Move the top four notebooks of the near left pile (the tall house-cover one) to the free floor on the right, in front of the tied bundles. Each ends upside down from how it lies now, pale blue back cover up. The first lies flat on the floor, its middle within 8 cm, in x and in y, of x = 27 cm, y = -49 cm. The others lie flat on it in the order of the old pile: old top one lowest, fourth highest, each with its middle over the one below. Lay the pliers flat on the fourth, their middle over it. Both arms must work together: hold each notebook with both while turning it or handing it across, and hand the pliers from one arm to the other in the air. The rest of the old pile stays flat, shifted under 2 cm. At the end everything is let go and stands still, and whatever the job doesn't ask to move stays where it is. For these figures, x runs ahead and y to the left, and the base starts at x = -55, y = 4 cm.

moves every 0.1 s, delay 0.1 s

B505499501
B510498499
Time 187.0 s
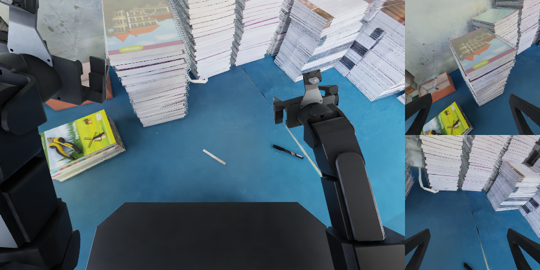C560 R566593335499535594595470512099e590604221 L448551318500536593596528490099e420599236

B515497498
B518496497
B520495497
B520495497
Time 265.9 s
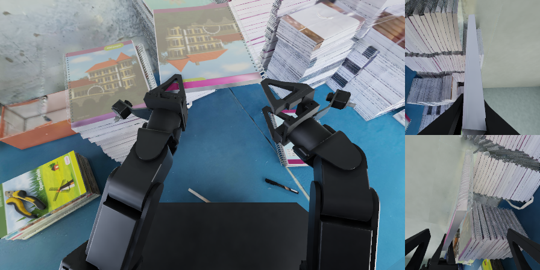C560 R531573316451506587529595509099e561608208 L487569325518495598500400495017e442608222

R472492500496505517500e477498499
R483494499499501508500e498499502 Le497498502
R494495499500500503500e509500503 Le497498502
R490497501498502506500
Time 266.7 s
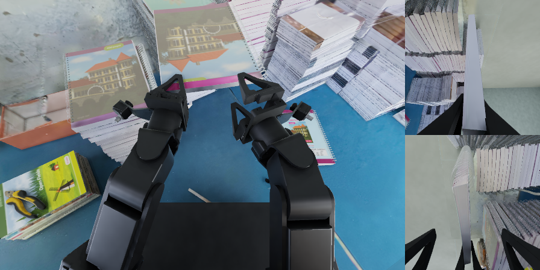C560 R517571319460501592499600499084e547608211 L487569325518495598499400495017e442608222

R488496531
R488499531e513501539
R492497521501500500460e514500528
R497497509502499497460
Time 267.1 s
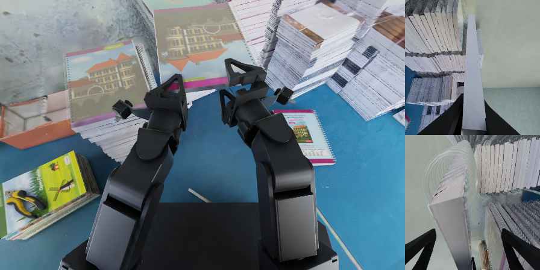C560 R511570329459500591498600499077e549609222 L487569325518495598500400495017e441608222

R503500503501501498460
R503500503500501499460
R503501502500500499466
R503501502500500499482
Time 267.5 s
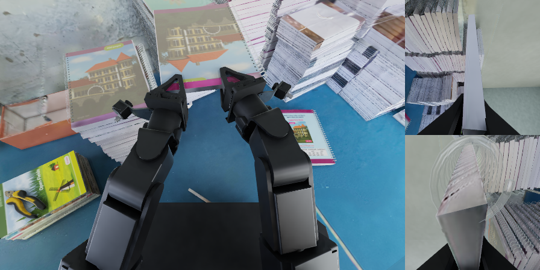C560 R510569331459499591499600501018e551609225 L487569325518496598500400496017e441608222

R503500502500500499483 L500498499
R502500502500500499483 L500498500
R502500501 L500498500
R502500501 L499498499
L499498499
L499498500
R512500501 L510500499
R523501500501501501490 L520502498
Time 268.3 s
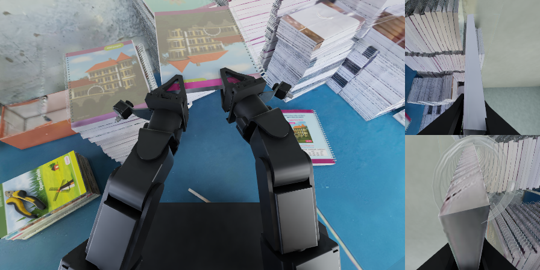C560 R511570331458499591499600501018e553609225 L488570325518496598500400495017e442608223

R531500499503502501490e531499494 L529503498
R533499498503503501490e534498493 L532503498
R534498497503502499490 L533505497e515500508
R533496497503503501490 L532504497e513500510
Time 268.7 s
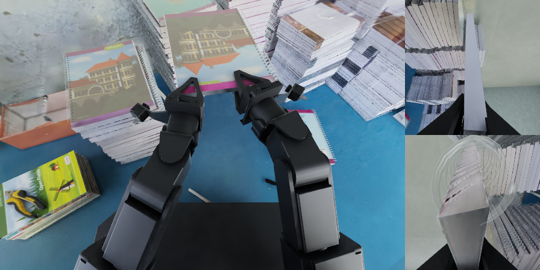C560 R520572330456497590498600502018e563609224 L496571325517495598501400495017e446608224

R523495498503503501490 L521501498499502499529
R512494499502503501490 L511500498499501499529
R505492499502502501490 L504500498499500499524
R504490499503502501490 L503506499
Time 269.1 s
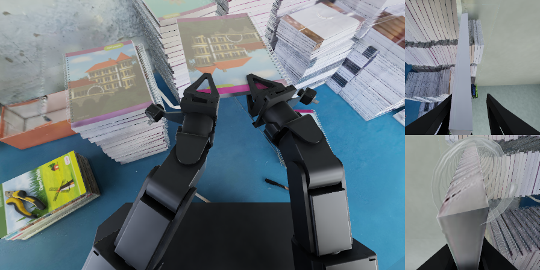C560 R526574330457498590498600502018e567608221 L502570324518493598499400493043e448609227

R504488498503502501490 L503506499497500501500
R503488498503502501490 L503507499497500501500
R503488499503501501490 L502506499
R502488499503501501490 L502506499
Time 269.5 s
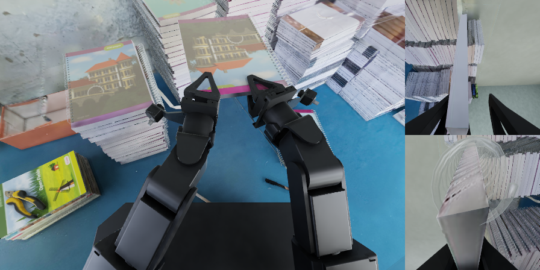C560 R527574330458498591498600501018e567608221 L503570324518494598499400494046e449609227

R501489498503501501490 L501506500
R509488500503500501490 L493507491498500501529
R519488502 L485509481498500501529
R526487503502499500490 L479513475497500502518
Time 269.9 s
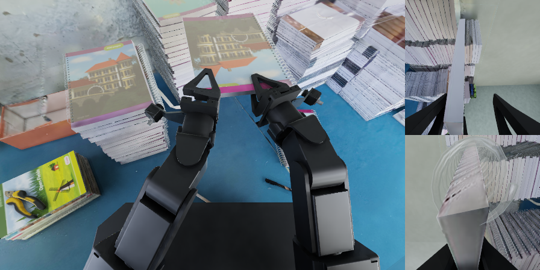C560 R530574331460498591498600502018e568608221 L502568322518491598497400492065e448609225

R527486504503498499490 L478518476496500503500
R525484504503494498490 L479516481496499502500
R524484504502491496490 L479518485495499502500
R527490504500489493490 L481524494493498503480e482494483
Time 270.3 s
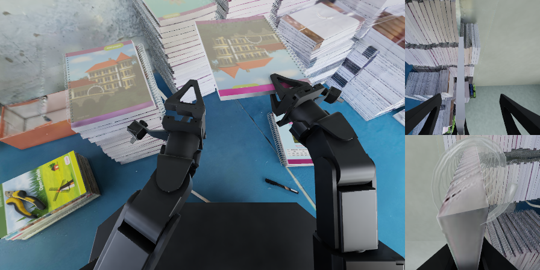C560 R541574331455500589500600499018e577606221 L495569313518492598497400492075e442607215

R529494503499488492490 L481528501492496503480
R529498504498488492490 L483530508491495503490
R530499505498488493490 L484535511490495503500
R531499505498488493490 L486538513489495502500
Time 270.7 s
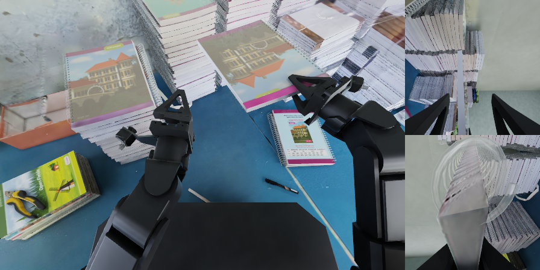C560 R551575330440510579511599496018e595600223 L489573314513497599498400497054e439607212

R531499506498488492490 L486539514488494503500
R521497507499494495490 L491529510491496502500
R519497507499495497490 L494524509493497501500
R516496504498492498490 L492524510493497501500
